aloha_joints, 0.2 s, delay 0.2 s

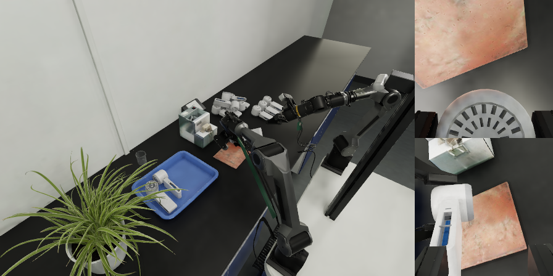R joints 41 74 -52 -37 34 83, 305 -117 219, 75 17 -64, -12 -92 -38, 39. L joints -26 129 -110 -29 59 -88, 434 -24 113, 15 -51 -84, 93 -22 30, 55. Camera 0 741 842, 48 -60 -64, -78 -62 0
[-0.462, 2.243, -1.923, -0.504, 1.028, -1.543, 0.57, 0.719, 1.296, -0.908, -0.647, 0.598, 1.444, 0.40]

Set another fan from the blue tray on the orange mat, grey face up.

[-0.462, 2.257, -1.915, -0.581, 1.029, -1.554, 0.14, 0.792, 1.288, -0.857, -0.764, 0.567, 1.584, 0.40]
